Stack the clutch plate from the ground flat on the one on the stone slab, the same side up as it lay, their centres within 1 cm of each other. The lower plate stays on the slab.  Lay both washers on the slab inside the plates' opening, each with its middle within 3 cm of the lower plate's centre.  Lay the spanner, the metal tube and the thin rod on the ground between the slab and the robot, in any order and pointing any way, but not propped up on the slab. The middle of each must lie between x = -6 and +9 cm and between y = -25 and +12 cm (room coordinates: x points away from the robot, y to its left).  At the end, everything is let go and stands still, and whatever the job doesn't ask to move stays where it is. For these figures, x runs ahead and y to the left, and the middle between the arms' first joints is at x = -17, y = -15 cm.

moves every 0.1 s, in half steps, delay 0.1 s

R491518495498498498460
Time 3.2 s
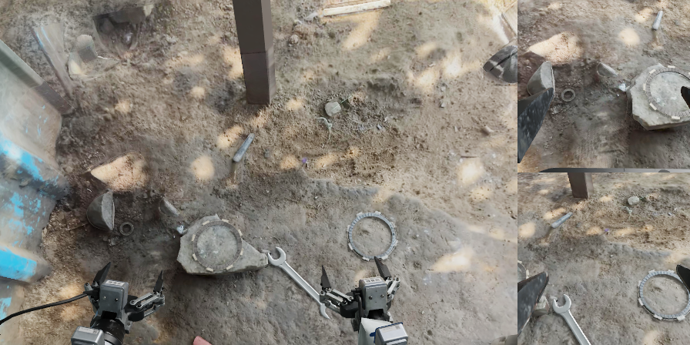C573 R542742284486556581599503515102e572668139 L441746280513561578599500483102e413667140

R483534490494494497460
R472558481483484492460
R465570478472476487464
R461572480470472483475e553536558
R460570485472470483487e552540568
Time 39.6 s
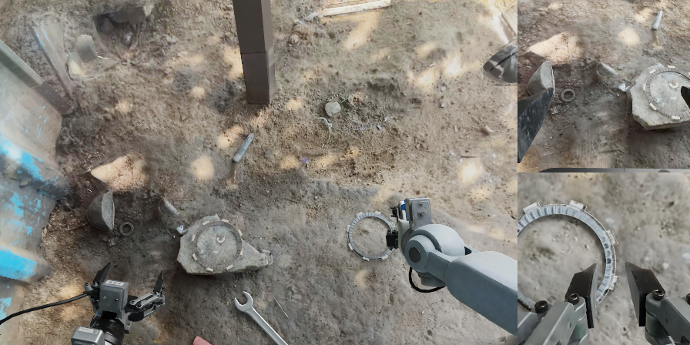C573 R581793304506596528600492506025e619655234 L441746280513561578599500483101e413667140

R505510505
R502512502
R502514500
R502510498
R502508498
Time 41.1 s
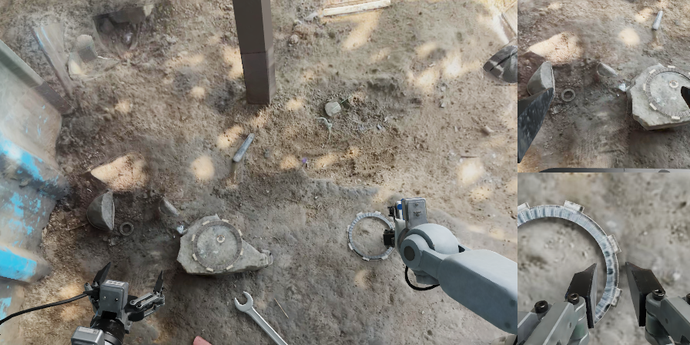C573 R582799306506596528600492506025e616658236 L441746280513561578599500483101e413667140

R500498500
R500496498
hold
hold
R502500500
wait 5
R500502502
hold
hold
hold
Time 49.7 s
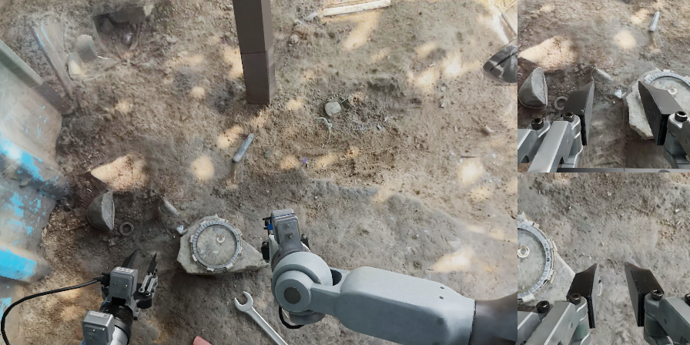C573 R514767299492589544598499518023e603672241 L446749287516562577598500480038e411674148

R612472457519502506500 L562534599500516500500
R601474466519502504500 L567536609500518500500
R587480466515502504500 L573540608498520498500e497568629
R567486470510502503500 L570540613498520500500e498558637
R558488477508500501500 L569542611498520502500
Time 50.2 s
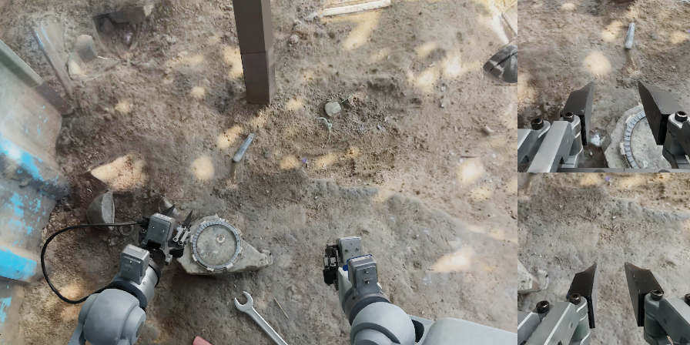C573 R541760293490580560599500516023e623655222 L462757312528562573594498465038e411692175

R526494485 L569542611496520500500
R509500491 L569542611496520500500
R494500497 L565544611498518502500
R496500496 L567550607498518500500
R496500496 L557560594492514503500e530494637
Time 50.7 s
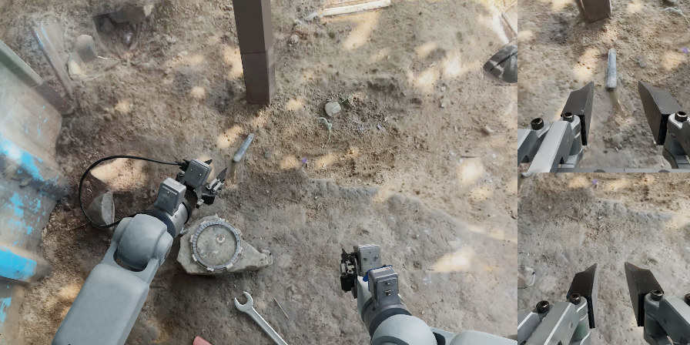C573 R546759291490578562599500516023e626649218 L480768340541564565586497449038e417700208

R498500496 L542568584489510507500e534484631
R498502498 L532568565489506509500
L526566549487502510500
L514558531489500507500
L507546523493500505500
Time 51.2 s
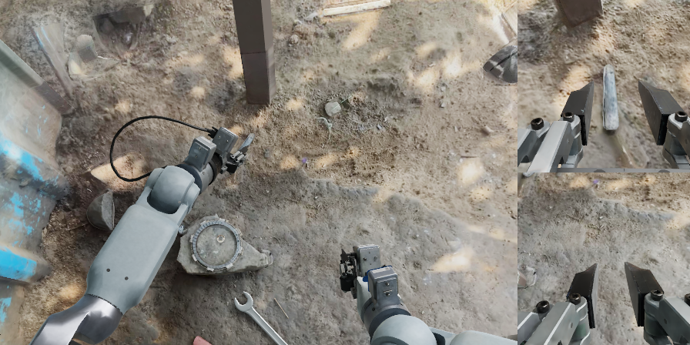C573 R546759291489578562599500517023e626650218 L490783357541571557583497444038e427697235

L499528510e506486536
L500512502e496492519
L498504500
L498500502
hold
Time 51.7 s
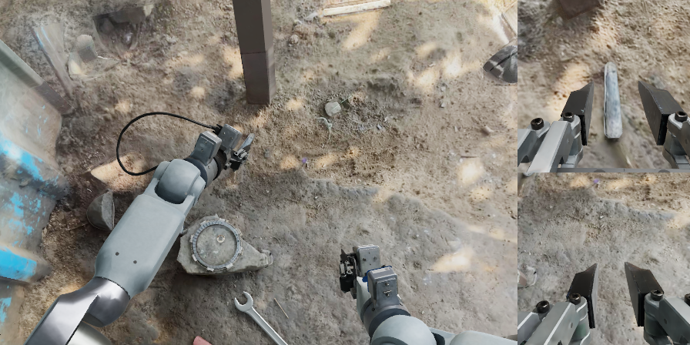C573 R546759290489578562599500517023e626650218 L491787359540573555583496444038e430695242

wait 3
L498518498496500502500
L497534494495500505500
L499546492485500508500
L499554492477500513500
L498542500485500510500
L498534500491500505500e521476540
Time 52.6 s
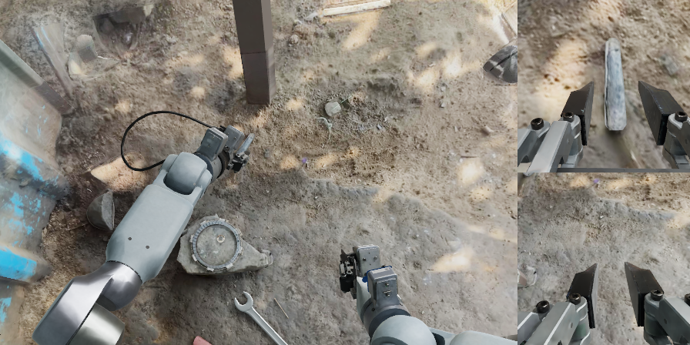C573 R546759290489578562599500517023e626650218 L491796358535581547583496445038e436692249

L493524493494500503500e505486524
L492508499
hold
hold
hold
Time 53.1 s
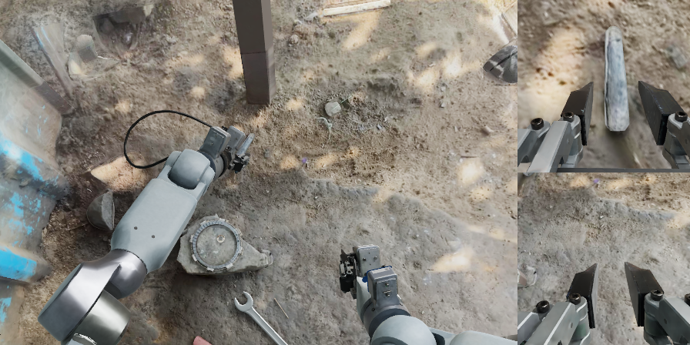C573 R546759290489578562599500517023e626650218 L490800358534583544583496444038e438689253

hold
L500500500500500500462
L500500500500500500462
L500500500500500500474
L500500500500500500483
L500500500500500500483
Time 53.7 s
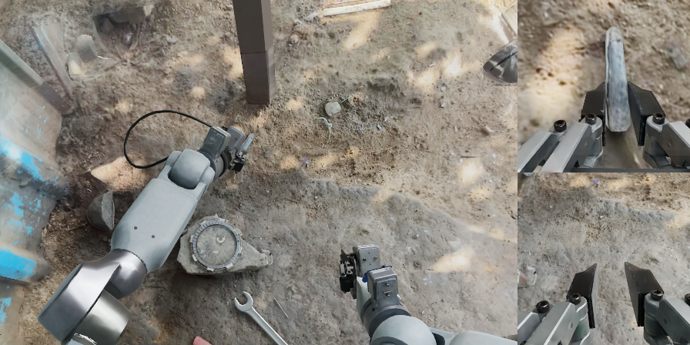C573 R546759290489578562599500517023e626650218 L490800358534583544583496444018e437690252

L500500500500500500483
L495482493502498500490
L492464485504498498490
L491440473513494490490
L490422465522490485490
L478418436526486481490e406532368
L468414417528484479490e408520354
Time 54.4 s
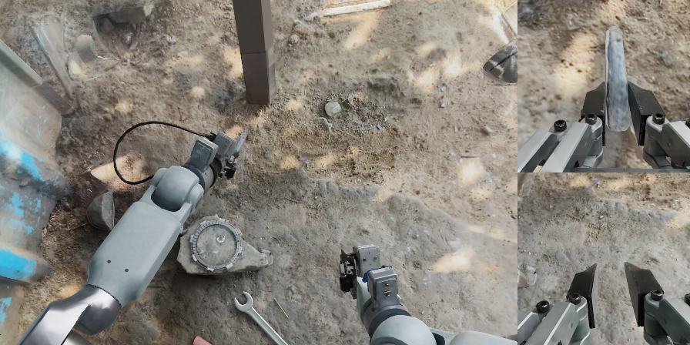C573 R546759290489578562599500517023e626650218 L485788352535576555587497450018e424696235

L455440392511480487490
L452464379493474493490
L446478380489472495490
L440488380487470495490
L435496375486470498490
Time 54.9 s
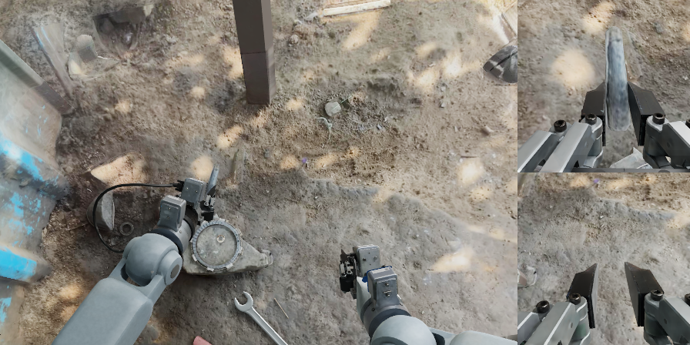C573 R546759290489578562599500517023e626650218 L471778325526572564595491471018e410698202

L437494376488472497490
L435496377488472497490e481464391
L433498377486470498490e484458397
L433496379486470498490
L435494379488470497490
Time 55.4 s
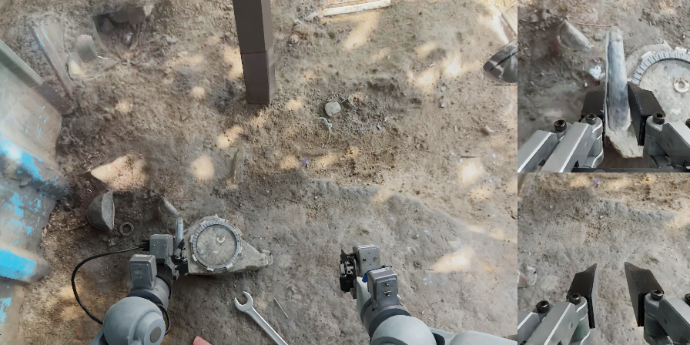C573 R546759290489578562599500517023e626650218 L454778294511580559599488499018e407690174

L436508381488470497490
L438524382486470498490
L447550406488480499490
L459568428490488499490e495482478
L470574451492492497490
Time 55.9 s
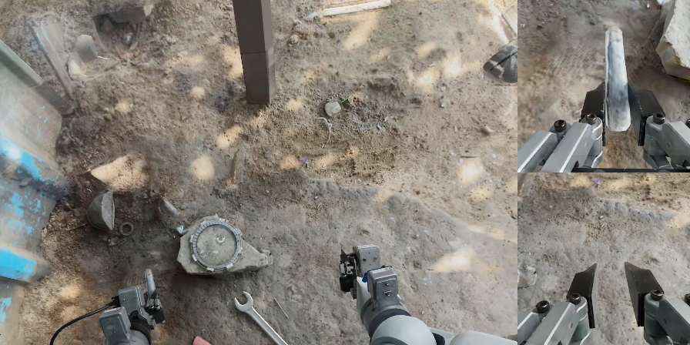C573 R546759290489578562599500517023e626650218 L440784268500585552597487522018e409680155

L480572468492496499490
L490556481
L497542490498498498490
L499522494
L500508498
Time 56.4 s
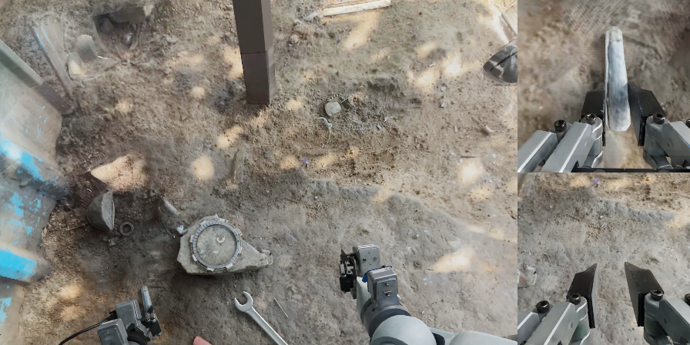C573 R546759290489578562599500517023e626650218 L436798262499588548596487526018e409682156

hold
hold
L500502500500500500529
L500502500500500500529
L502500500500500500524
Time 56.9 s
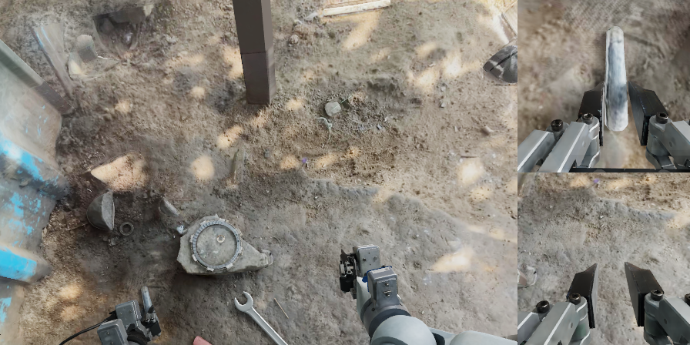C573 R546759290489578562599500517023e626650218 L436799261499588548596487526029e409682157

L502500500500500500507
hold
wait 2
L499484508
L496468517500498500500
L490454535500492502500
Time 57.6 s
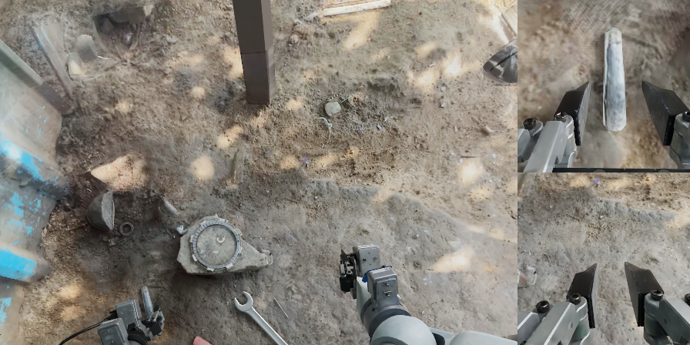C573 R546759290489578562599500517023e626650218 L437797262499588548595487527045e410683157

L484450550500486502500
L483456577500476504500
L475466594501466508500
L478478603501462506500e552562581
L474490602499460506500e540560600
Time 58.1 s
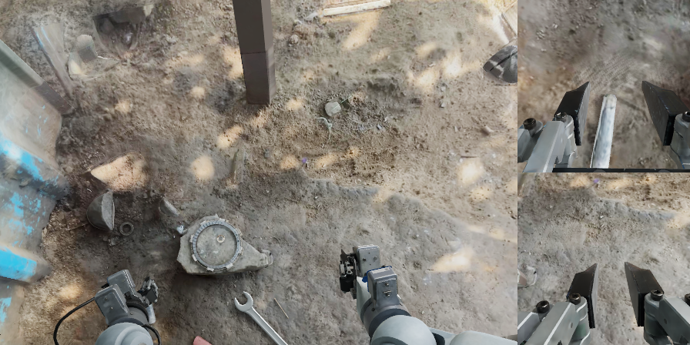C573 R546759290489578562599500517023e626650218 L432788278485588544588492546045e419690164

L472498604499462508500
L481504599499464506500
L479512581499468506500e527532606
L478516569499474506500e502520600
L484524550498486504500
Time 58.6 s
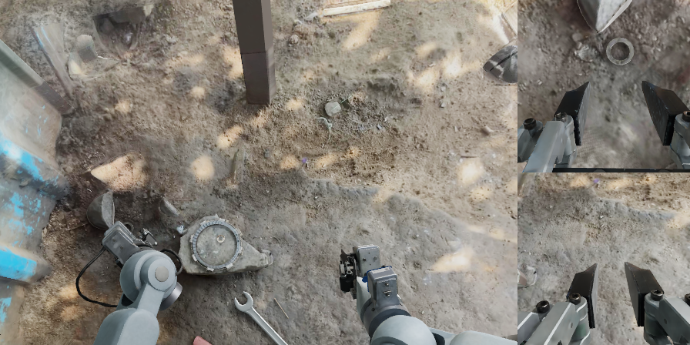C573 R546759290489578562599500517023e626650218 L426789301466587535569497572045e430701188

L492528535498492502500
L497520512e485500528
L498508504e479498512
L496500500
hold
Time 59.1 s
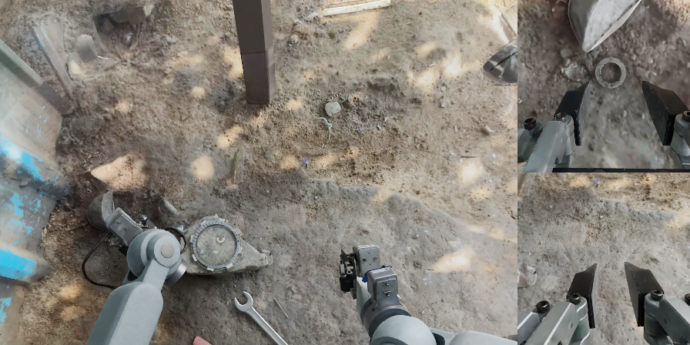C573 R546759290489578562599500517023e626650218 L424793307463587533565499576045e428703199

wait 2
L496504498
L492510501
L490514501e465494512
L488512501e457494515
L486510504
L496508500
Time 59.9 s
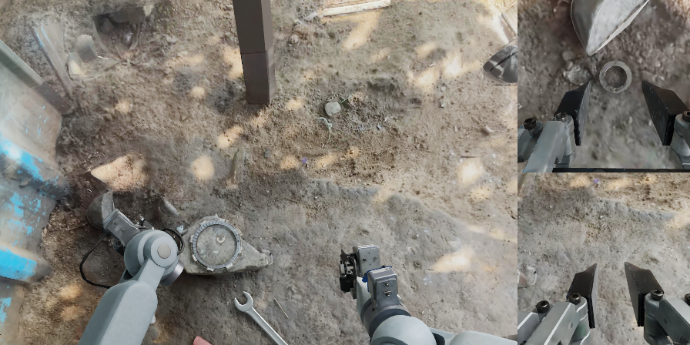C573 R546759290489578562599500517023e626650218 L422795307463587532565499576045e423702201

L498510500
L496512504e475494513
L495514505e472494517
L491512505
L498512502
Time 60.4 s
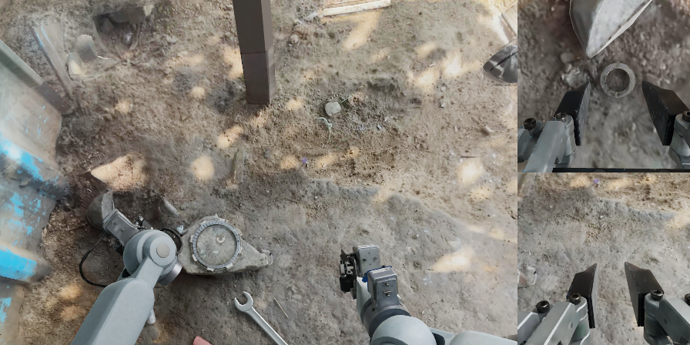C573 R546759290489578562599500517023e626650218 L421798307463587532565499576045e419701204

L498510502
L498510504e483496512
L500510502e481494512
L496506502
L498506502
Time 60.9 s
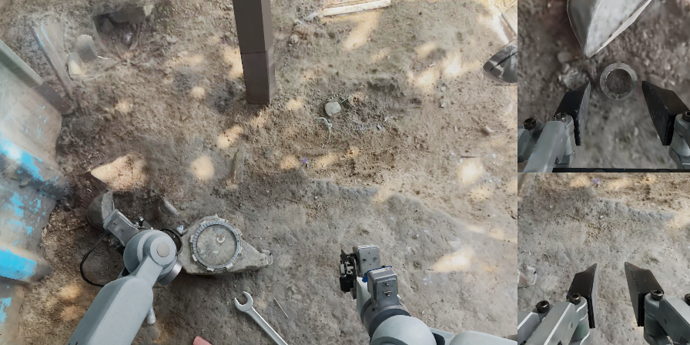C573 R546759290489578562599500517023e626650218 L421800307463587532565500576045e417701206

L498506504
L498508504
L498508502e487496510
L500500500
L500500500500500500500
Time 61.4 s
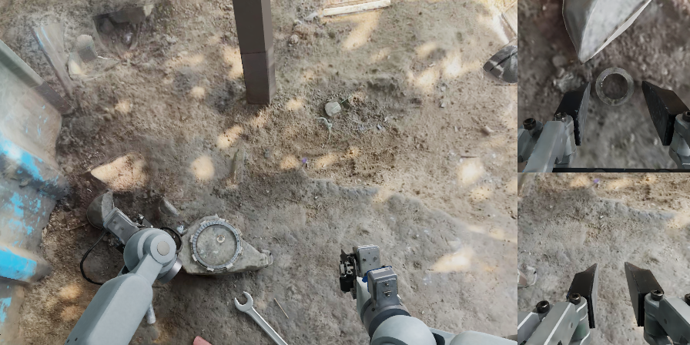C573 R546759290489578562599500517023e626650218 L420801309463587533565499576045e417700208

hold
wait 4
L500504500
hold
hold
L502502498
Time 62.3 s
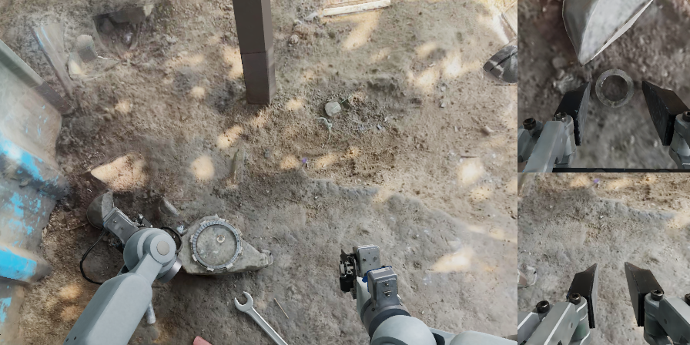C573 R546759290489578562599500517023e626650218 L420801309462587533565499576045e416700208

L502502498
L502504498
L502504498
L502502496
L502502496
L502504496
L502504496498502498460
L502504496498502498460
L502504496498502498466
L502504496498500500469
L502504496498500500469
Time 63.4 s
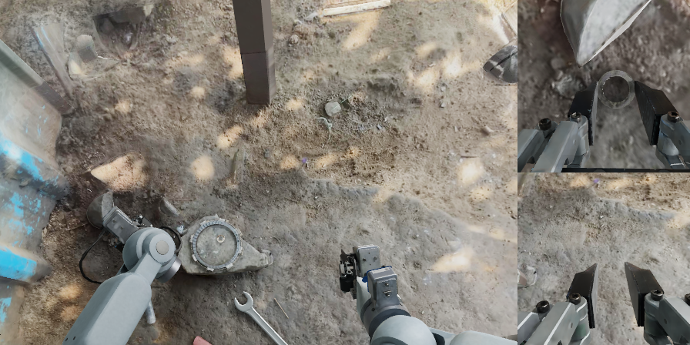C573 R546759290489578562599500517023e626650218 L420801310463587533565499576031e416700208

L502504496498500500469
L501504494
L501504494
L499504494
L501504494
L501504494
L501504494
L501504494
L499504494
L499504494
L502504496
L502504496
L505486493
L509468493500502500490
L520440498507506505490
L528422499511508509490
L563420489511516507490
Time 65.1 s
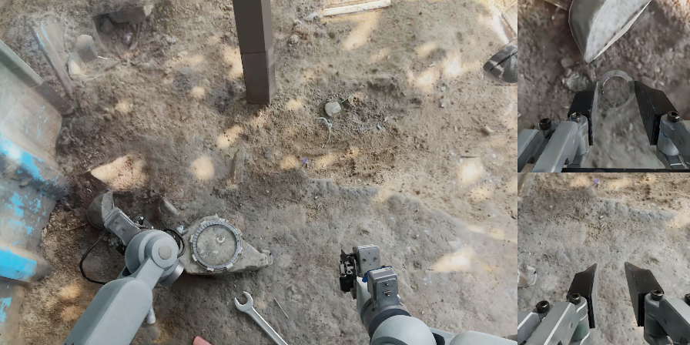C573 R546759290489578562599500517023e626650218 L422793308461585535567500574031e414700205

L585422484511522507490
L610448475506532503490
L625472469502542500490
L627488467500544498490
L623494467502544498490
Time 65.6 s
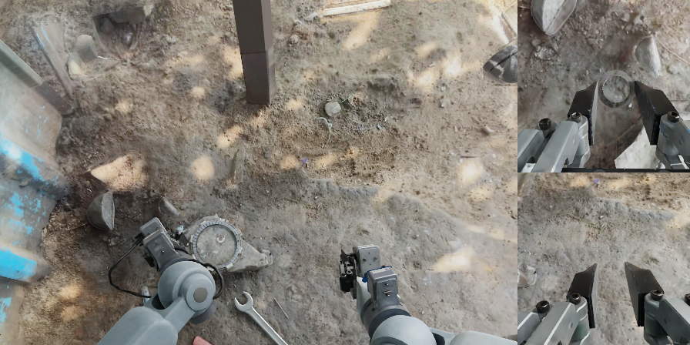C573 R546759290489578562599500517023e626650218 L446781301469582549584500554031e414699198

L609504471502540500490e509502487
L597512472500536500490e511504493
L576524477492524497490
L556532483483514496490
L534528500487506495490
